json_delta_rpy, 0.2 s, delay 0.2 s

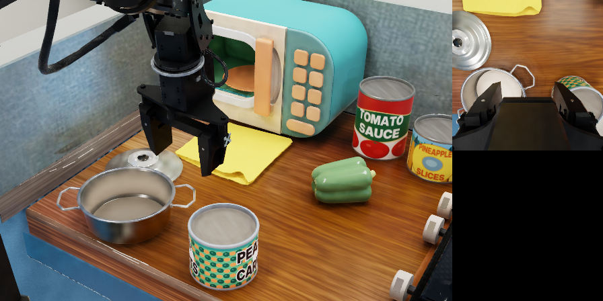R 268 82 90, 14 5 -99, -1 -100 -5, 56. Camera -135 -243 402, 70 49 -52, 57 -82 0

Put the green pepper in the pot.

{"arm": {"position": {"x": 17.3, "y": -16.6, "z": -2.1}, "rotation": {"roll": -0.1, "pitch": 1.4, "yaw": -5.7}}}
